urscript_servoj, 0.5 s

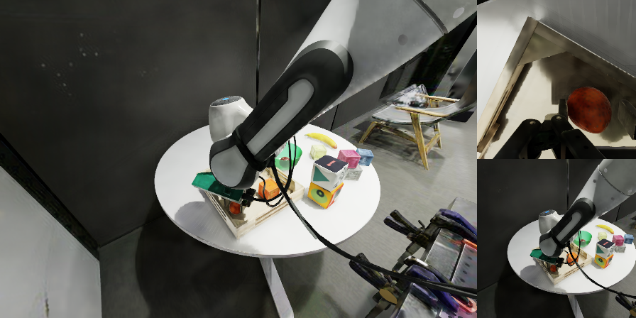R joints 35 50 -10 -96 12 144 83, 604 292 28, 0 0 -100, 89 46 0, 56. Camera 277 484 476, 69 -45 -57, -57 -82 -4
servoj([0.6120, 0.8685, -0.1734, -1.6674, 0.2012, 2.5088, 1.4409])
rq_move(92)

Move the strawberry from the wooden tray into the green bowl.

servoj([0.6136, 0.8585, -0.1728, -1.6772, 0.1999, 2.5056, 1.4419])
rq_move(102)
